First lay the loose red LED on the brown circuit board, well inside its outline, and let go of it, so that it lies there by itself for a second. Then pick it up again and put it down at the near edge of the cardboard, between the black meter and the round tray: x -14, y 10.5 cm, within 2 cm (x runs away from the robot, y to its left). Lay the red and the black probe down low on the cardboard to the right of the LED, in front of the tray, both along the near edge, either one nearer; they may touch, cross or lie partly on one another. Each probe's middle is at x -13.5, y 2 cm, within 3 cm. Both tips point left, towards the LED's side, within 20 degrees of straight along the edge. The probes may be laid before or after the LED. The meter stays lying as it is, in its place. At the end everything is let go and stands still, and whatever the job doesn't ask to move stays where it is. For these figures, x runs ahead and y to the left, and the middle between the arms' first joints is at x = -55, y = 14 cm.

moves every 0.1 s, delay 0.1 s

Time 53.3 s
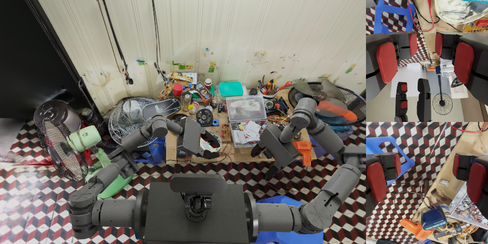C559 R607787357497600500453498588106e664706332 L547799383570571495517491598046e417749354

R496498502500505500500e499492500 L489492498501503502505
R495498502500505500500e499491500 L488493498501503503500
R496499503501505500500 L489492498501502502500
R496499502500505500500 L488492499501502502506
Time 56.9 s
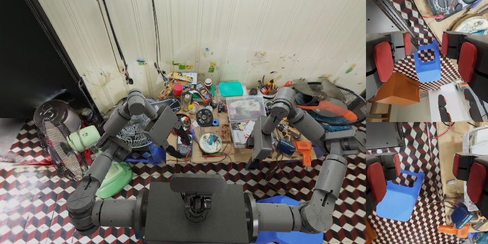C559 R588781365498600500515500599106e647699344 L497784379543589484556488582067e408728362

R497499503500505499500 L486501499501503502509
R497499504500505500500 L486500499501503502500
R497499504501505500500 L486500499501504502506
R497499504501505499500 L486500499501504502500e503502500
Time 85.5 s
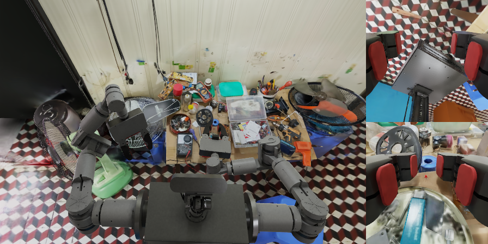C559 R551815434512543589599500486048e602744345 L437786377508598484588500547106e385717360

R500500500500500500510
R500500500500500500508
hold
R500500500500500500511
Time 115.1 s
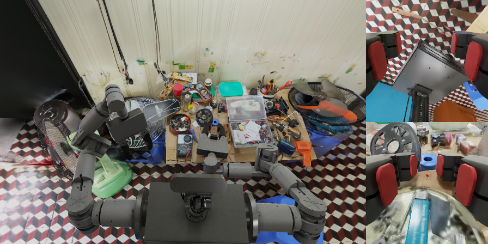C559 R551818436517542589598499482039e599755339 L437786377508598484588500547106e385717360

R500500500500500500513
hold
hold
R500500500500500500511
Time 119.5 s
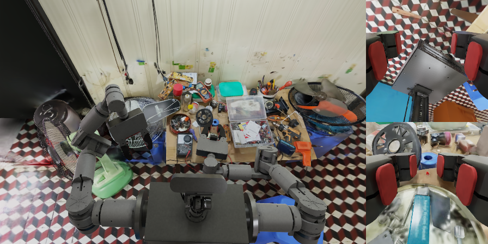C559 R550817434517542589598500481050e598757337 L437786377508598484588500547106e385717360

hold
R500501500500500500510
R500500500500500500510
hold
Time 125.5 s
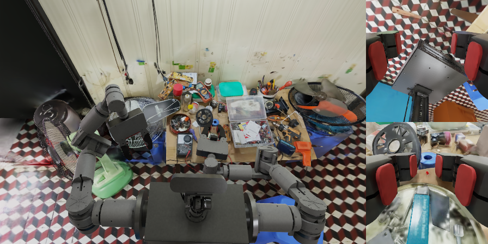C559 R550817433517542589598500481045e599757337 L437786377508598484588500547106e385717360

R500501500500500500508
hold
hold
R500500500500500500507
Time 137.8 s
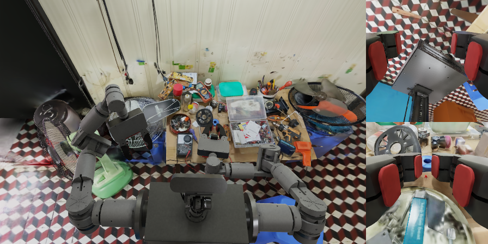C559 R551815433516543589599497484030e601755339 L437786377508598484588500547106e385717360

R500500500500500500511
hold
R500500500500500500510
R499500500500500500512
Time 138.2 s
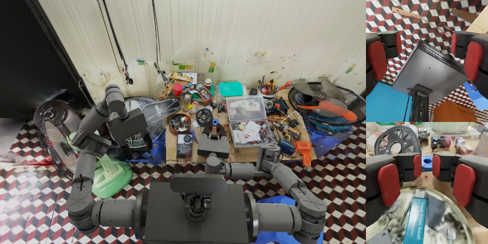C559 R551815433516543589599497484031e601755339 L437786377508598484588500547106e385717360

hold
R500500500500500500514
hold
hold
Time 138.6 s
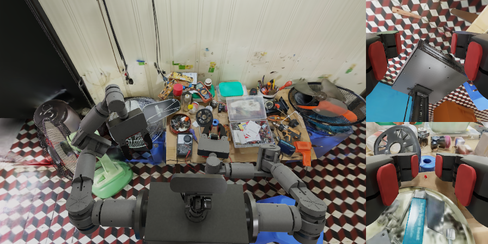C559 R551815433516543589599497484033e601755339 L437786377508598484588500547106e385717360

R500500500500500500515
hold
hold
R500500500500500500514
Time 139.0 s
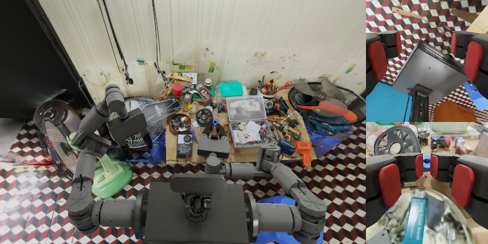C559 R551815433516543589599497484032e601755339 L437786377508598484588500547106e385717360

R500500500501500500512
hold
R500500500500500500517
R500499501500500500506
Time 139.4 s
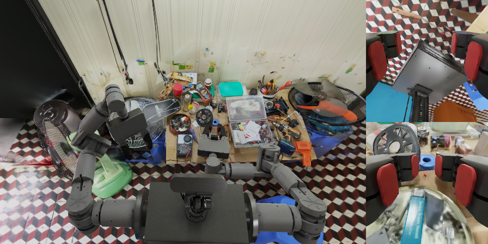C559 R551815433516543589599496484043e601755339 L437786377508598484588500547106e385717360

hold
R500500500500500500515
R500500500500500500505
hold
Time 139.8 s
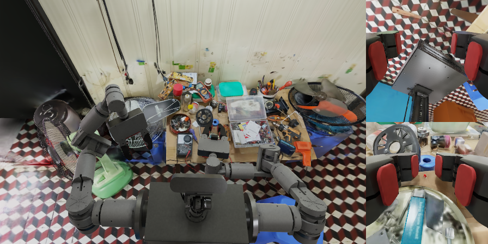C559 R551815433516543589599496484031e601755339 L437786377508598484588500547106e385717360

R499501500500499500523
R499501501500499500506
R500502501
R499502501500500500515
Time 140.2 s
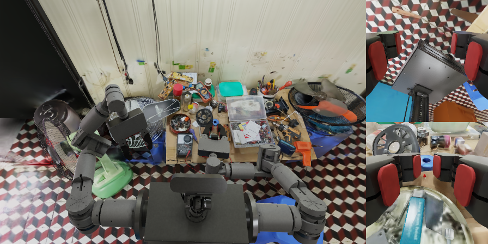C559 R551815433516543589599496484043e601755339 L437786377508598484588500547106e385717360

R498502501
R500501501500500500508
R499501500500500500512
R499502501e501506496
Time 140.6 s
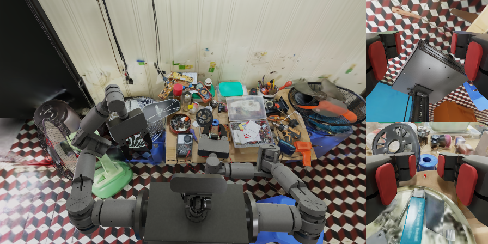C559 R551816434516543589599496484044e601755339 L437786377508598484588500547106e385717360

R499502501500500500511e502507495
R500503500500499500515
R500503500
R500502500500500500510
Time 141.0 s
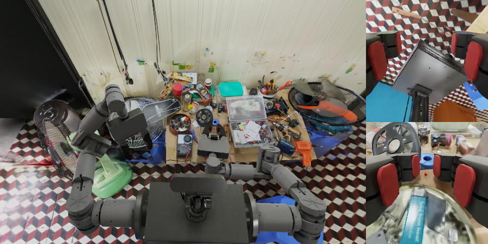C559 R551817434516543589599496484042e601757337 L437786377508598484588500547106e385717360

R500502500500500500513
R500502500
R500502500500500500512
R499502500500500500507
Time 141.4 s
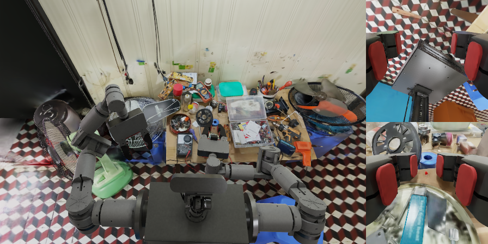C559 R551818434516543589599496485049e601757337 L437786377508598484588500547106e385717360

R499502500
R500502500500500500513
R500502500500500500507e501506495
R500503499e501506495
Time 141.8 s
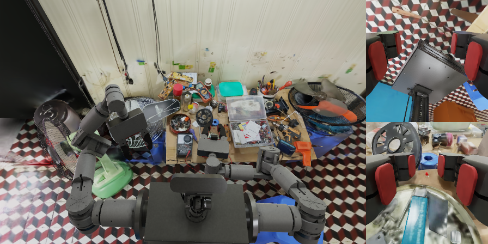C559 R551818435516542589599496484043e601758337 L437786377508598484588500547106e385717360

R500502500500500500513
R499502500
R499503500
R500503500500500500507
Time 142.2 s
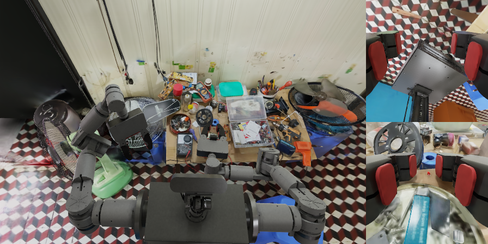C559 R550818435515542589599496485047e601759336 L437786377508598484588500547106e385717360

R500501499
hold
R501502500500500500507
hold
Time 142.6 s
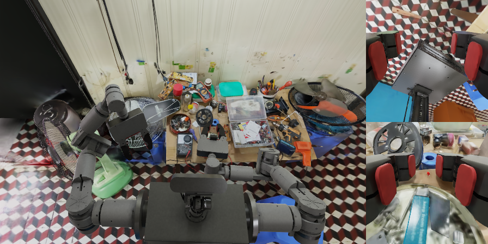C559 R550818435515542590599496485050e601759335 L437786377508598484588500547106e385717360

hold
R500501499500500501506
R500501499500500501505
R500500500
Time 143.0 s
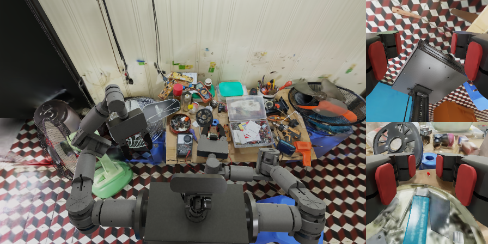C559 R550818435515541590599496485046e601759335 L437786377508598484588500547106e385717360

hold
R500500499500500500506
R500499499
R500500500500500500506
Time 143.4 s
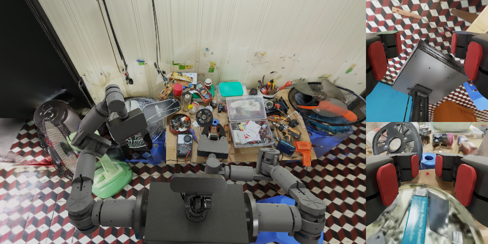C559 R550818435515542590599496485045e601759335 L437786377508598484588500547106e385717360

R500500500500500500506
hold
R500501500500500500505
R500501500500500500514
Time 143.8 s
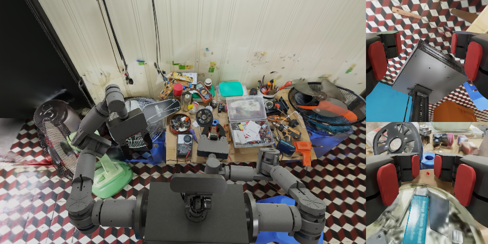C559 R550818435515542590599496485044e601759336 L437786377508598484588500547106e385717360

hold
hold
R500500500500500500510
hold
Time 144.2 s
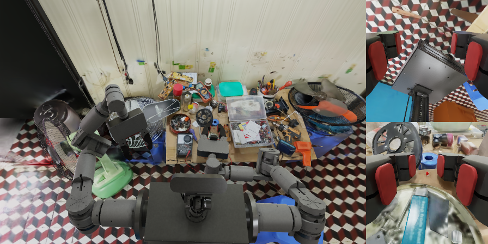C559 R550818435515542590599496485047e601759335 L437786377508598484588500547106e385717360

R500500500500500500505
hold
hold
R500500500500500500508
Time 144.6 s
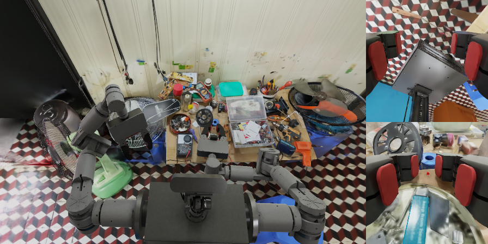C559 R550818435515542590599496485043e601759335 L437786377508598484588500547106e385717360

hold
hold
R501500500500500500506
hold
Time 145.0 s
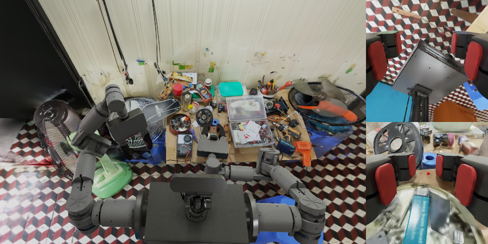C559 R550818435515542590599496485049e601759335 L437786377508598484588500547106e385717360

hold
R500500500500500500506
R500500500500500500505
hold
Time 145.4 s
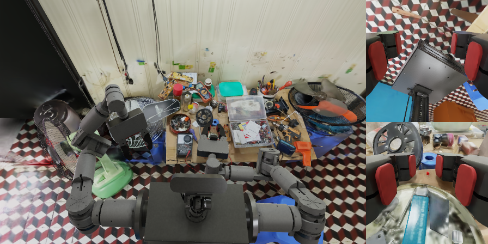C559 R550818435515542590599496485045e601759335 L437786377508598484588500547106e385717360

R500500500500500500505
R500500500500500500505
hold
R500500500500500500507
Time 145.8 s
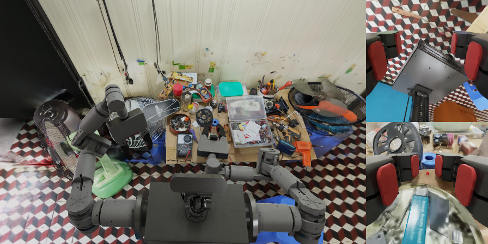C559 R550818435515542590599496485045e601759336 L437786377508598484588500547106e385717360

hold
hold
R500500500500500500505
R500500500500500500505
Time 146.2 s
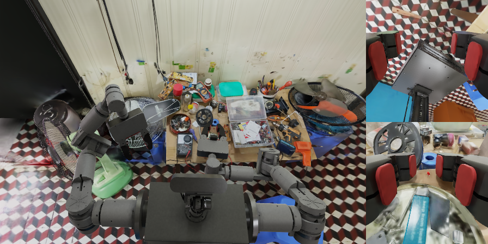C559 R550818435515542590599496485049e601759336 L437786377508598484588500547106e385717360

hold
hold
R501500500500500500510
hold
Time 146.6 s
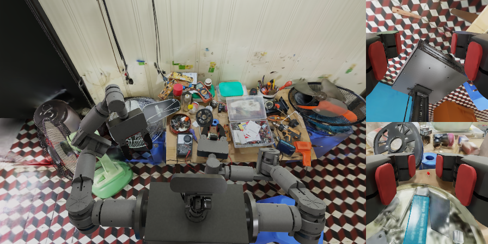C559 R550818435515542590599496485049e601759336 L437786377508598484588500547106e385717360

hold
R500500500500500500507
hold
hold
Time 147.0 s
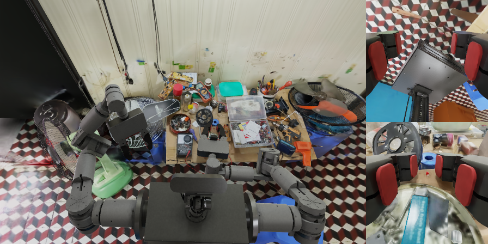C559 R550818435515542590599496485044e601759336 L437786377508598484588500547106e385717360

R500500500500500500510
hold
hold
R501500500500500500506
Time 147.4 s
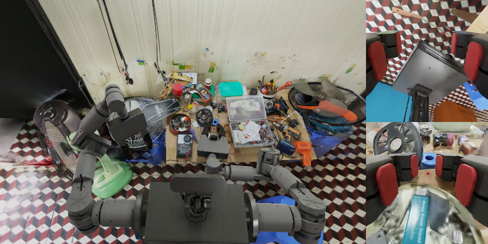C559 R550818435515542590599496485047e601759336 L437786377508598484588500547106e385717360

hold
hold
R500500500500500500506
hold
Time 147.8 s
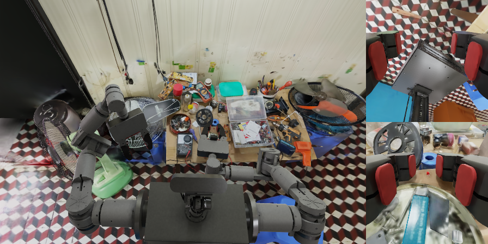C559 R550818435515542590599496485049e601759336 L437786377508598484588500547106e385717360

hold
hold
R500500500500500500506
hold
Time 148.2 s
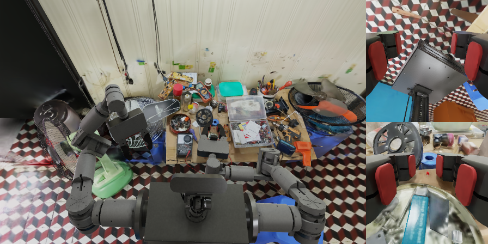C559 R550818435515542590599496485047e601759336 L437786377508598484588500547106e385717360

hold
R500500500500500500508
hold
hold
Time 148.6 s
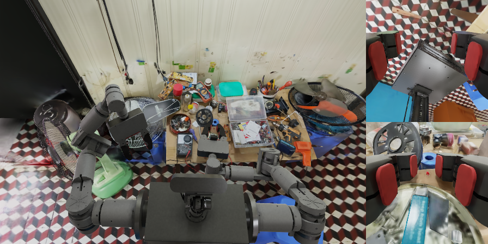C559 R550818435515542590599496485045e601759336 L437786377508598484588500547106e385717360

R500500500500500500507
hold
hold
R500500500500500500509
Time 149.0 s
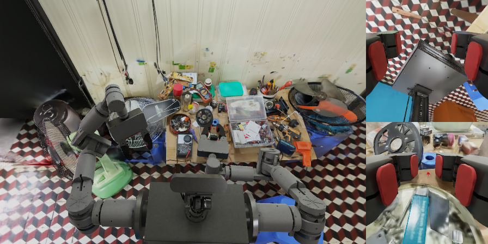C559 R550818435515542590599496485046e601759336 L437786377508598484588500547106e385717360

hold
hold
R501501500500500500507
R501502499
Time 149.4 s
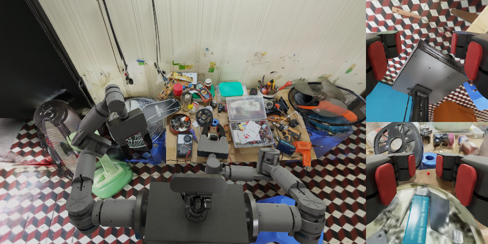C559 R550818435515542590599496485049e601759336 L437786377508598484588500547106e385717360

R501501499500500500460
R501501500500501500460
hold
hold
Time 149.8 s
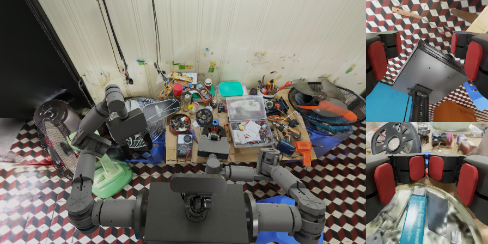C559 R551818435515541590599497484002e602760335 L437786377508598484588500547106e385717360

hold
hold
hold
R500497500
R500493500
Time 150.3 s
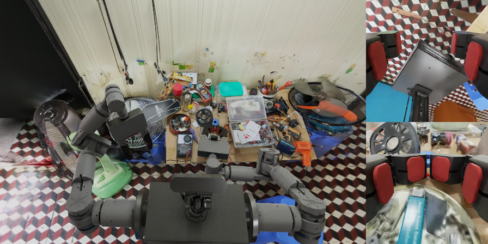C559 R551819435516542590599497484002e601760335 L437786377508598484588500547106e385717360

R499490500
R499488500
R498485500
R498482499
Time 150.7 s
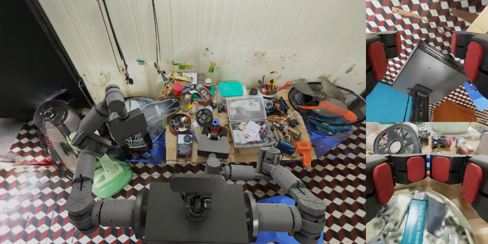C559 R551815434516542589599496485002e601758336 L437786377508598484588500547106e385717360

R499489499
R500497500
hold
hold
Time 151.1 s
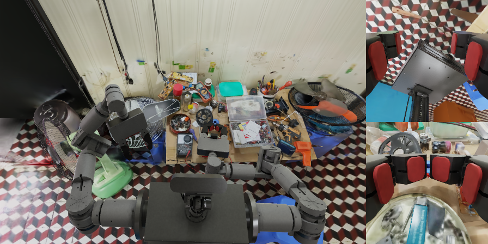C559 R550811434515542590599496485002e601757337 L437786377508598484588500547106e385717360

R504499499502503500499
R508499498504506500499
R508499498504507501499
R507499498504507501499
R506498498504506500499
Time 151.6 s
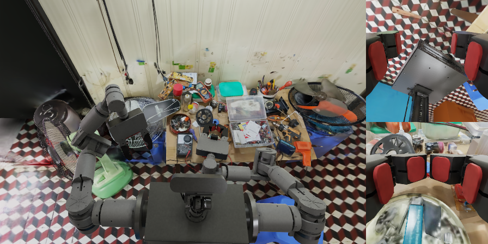C559 R553811433523538590597497476002e596759335 L437786377508598484588500547106e385717360

R506499497503505500499
R505500498503505500499e490509488
R505500498503504500499e490509487
R505500498503504500499
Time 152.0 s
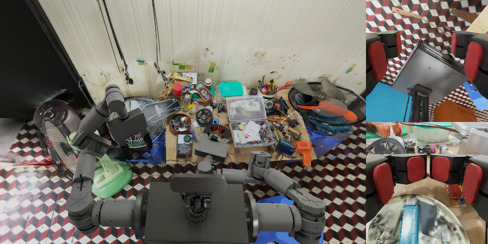C559 R556811432530533589595497469002e590761331 L437786377508598484588500547106e385717360

R504499499503504500499
R503499499502503501499
R503500499502503501499
R503500499502503500499e492505490
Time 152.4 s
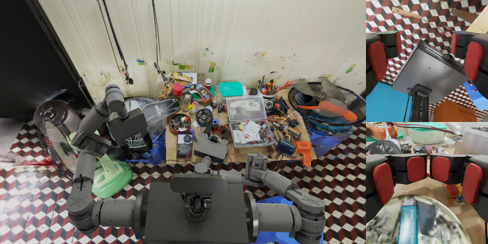C559 R558811431535530589593499464002e587763328 L437786377508598484588500547106e385717360

Re495506492
R501501499501502500499
R502501499
R501501499501502500499
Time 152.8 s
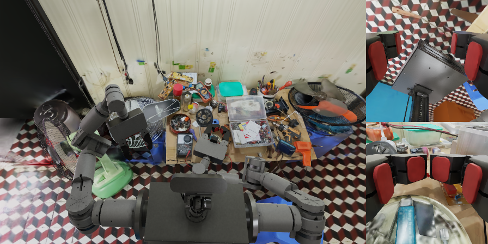C559 R559811431538529588592499461002e583764326 L437786377508598484588500547106e385717360

R501501500502502500499
R500501499502502500499
R501501499501502499499e490504489
R502502499501502499499e490504488
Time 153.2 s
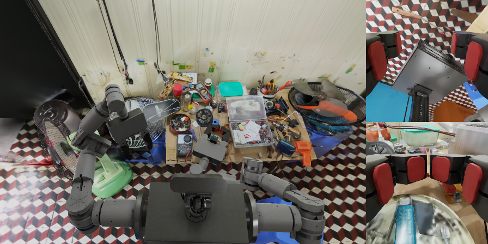C559 R560812430541526587591500458002e580764323 L437786377508598484588500547106e385717360

R501501499502502499499
R501502499502502500499
R500501500501502500499
R501501500501502499499
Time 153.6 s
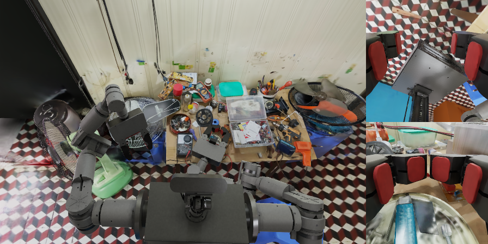C559 R560812430543524587590499456002e576765319 L437786377508598484588500547106e385717360

R501501499502502499499e496511480
Re498505490
hold
hold
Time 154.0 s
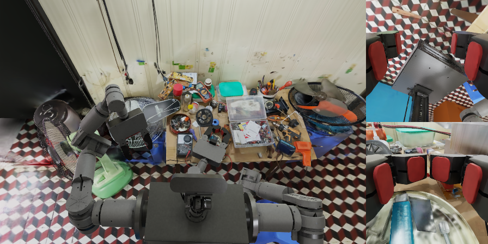C559 R561813429544523587589500454002e575769312 L437786377508598484588500547106e385717360

hold
hold
hold
R499500500500499500499
R498501500500498500499
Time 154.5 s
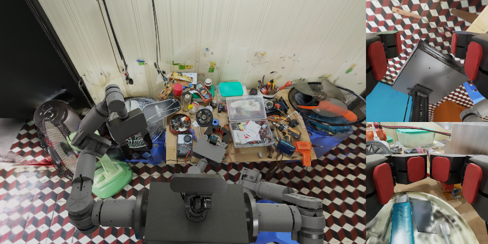C559 R561813430544523587589500455002e575770312 L437786377508598484588500547106e385717360

R498501500500498500499
R498501500500497500499
R498501500
R498502500500498500499
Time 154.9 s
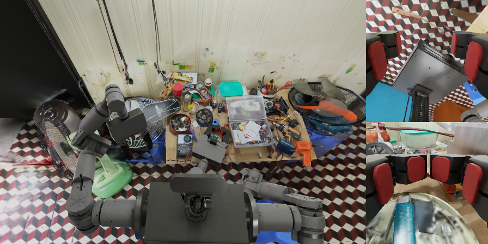C559 R560812430541523588590500457002e578771312 L437786377508598484588500547106e385717360

R498501500
R499501500500498500499
R498501500500497500499
R498502500500497500499
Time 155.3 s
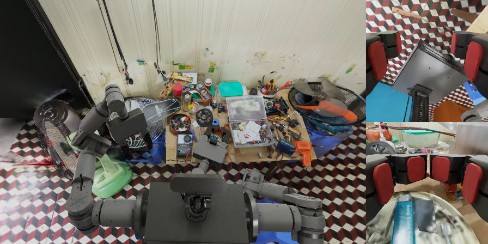C559 R559813430540523589591501459002e580772311 L437786377508598484588500547106e385717360

R498502500500497500499
R498501500
hold
R499501500
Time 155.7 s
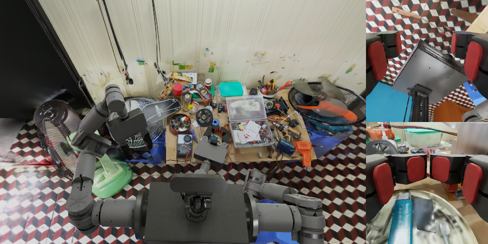C559 R559813430536523590593501462002e583774311 L437786377508598484588500547106e385717360

R499502500
hold
R500502500
R500503500
